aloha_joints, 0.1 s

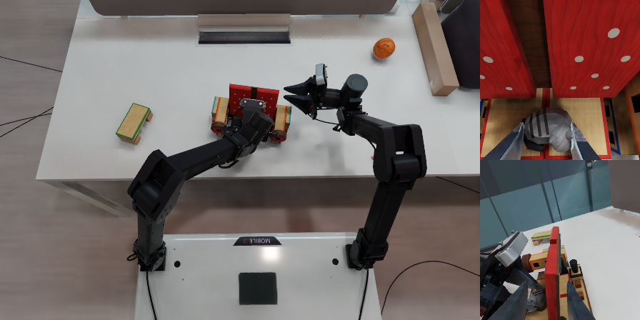R joints 5 121 71 51 -77 13, 460 -101 170, 16 99 0, 96 -15 -24, 37. L joints -45 111 74 -11 -25 -25, 408 9 68, 70 -12 -70, -16 -99 0, 44. Camera -42 57 907, 36 -1 -93, -1 -100 1
[-0.777, 1.940, 1.299, -0.196, -0.433, -0.432, 0.50, 0.082, 2.112, 1.245, 0.882, -1.339, 0.229, 0.42]

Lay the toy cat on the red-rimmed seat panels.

[-0.777, 1.941, 1.299, -0.194, -0.434, -0.431, 0.00, 0.082, 2.112, 1.245, 0.882, -1.339, 0.229, 0.42]
